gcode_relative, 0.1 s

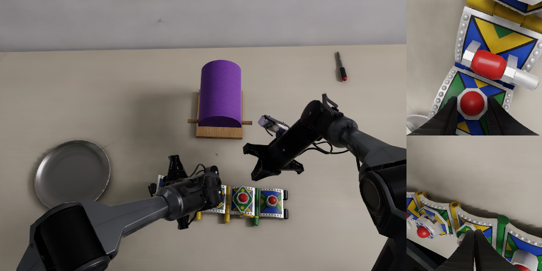R 282 -109 67, -27 51 -82, -13 -86 -50, 0. L 239 103 64, 25 39 -89, -93 -14 -33, 26. Camera 10 -1 872, 43 3 -90, 1 -100 -3

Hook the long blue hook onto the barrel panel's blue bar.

T2 G91 G1 X-0.2 Y-0.1 Z0.5 A0.0 B0.0 C0.0 S0.0
